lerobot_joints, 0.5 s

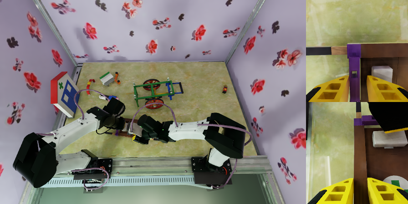R joints 67 97 47 4 -11 -11, 143 89 61, 10 69 -72, 99 -15 -1, 17. L joints -34 73 40 -41 -2 -22, 210 179 63, 24 -11 -96, -17 -98 7, 21. Camera -106 -5 847, 50 -1 -86, -1 -100 0
{"right_j1.pos": 67.3, "right_j2.pos": 97.4, "right_j3.pos": 46.9, "right_j4.pos": 3.6, "right_j5.pos": -10.9, "right_j6.pos": -11.1, "right_grip.pos": 18, "left_j1.pos": -33.6, "left_j2.pos": 72.5, "left_j3.pos": 39.8, "left_j4.pos": -41.3, "left_j5.pos": -2.1, "left_j6.pos": -22.4, "left_grip.pos": 23}

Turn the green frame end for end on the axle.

{"right_j1.pos": 65.7, "right_j2.pos": 95.2, "right_j3.pos": 43.1, "right_j4.pos": 6.4, "right_j5.pos": -14.1, "right_j6.pos": -14.3, "right_grip.pos": 0, "left_j1.pos": -32.7, "left_j2.pos": 68.7, "left_j3.pos": 44.8, "left_j4.pos": -51.1, "left_j5.pos": -2.2, "left_j6.pos": -22.0, "left_grip.pos": 24}
